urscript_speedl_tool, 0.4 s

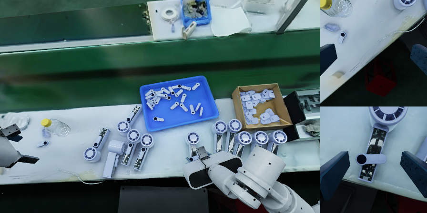R 120 676 72, -10 94 33, 95 -1 31, 66. L -441 527 84, 1 100 -3, 75 -3 -66, 94. Camera 756, -3 92 39, 100 3 0

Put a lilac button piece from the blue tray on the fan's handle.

speedl(in_tool([-0.007, 0.006, -0.077, 0.00, 0.00, 0.00]), a=5) # right
rq_move(79) # right
speedl(in_tool([0.000, 0.000, 0.000, 0.00, 0.00, 0.00]), a=5) # left
rq_move(0) # left
